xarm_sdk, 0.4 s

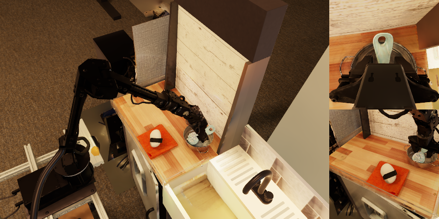R 383 -81 32, 41 -6 -91, -16 -99 -1, 35. Camera -3 -488 748, 35 57 -74, 85 -52 0
arm.set_servo_cartesian([383.2, -81.5, 32.4, -179.5, -24.6, -9.4])
arm.set_gripper_position(537)

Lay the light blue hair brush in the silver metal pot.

arm.set_servo_cartesian([372.2, -79.1, 60.8, -179.3, -25.1, -9.5])
arm.set_gripper_position(559)
